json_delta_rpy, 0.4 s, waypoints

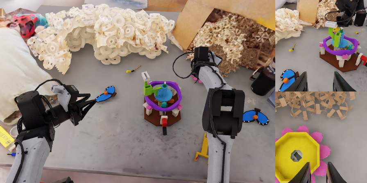R 626 -275 66, 57 -43 -70, -60 -80 0, 21. L 295 207 224, 76 -63 -18, -64 -77 0, 33. Camera -66 -12 752, 62 8 -78, 13 -99 0

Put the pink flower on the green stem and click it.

{"right": {"position": {"x": 6.6, "y": -4.7, "z": -8.3}, "rotation": {"roll": -0.1, "pitch": 0.1, "yaw": 0.1}, "grip": 0.22}, "left": {"position": {"x": 0.0, "y": -0.2, "z": -0.1}, "rotation": {"roll": 0.0, "pitch": 0.1, "yaw": 0.0}, "grip": 0.35}}
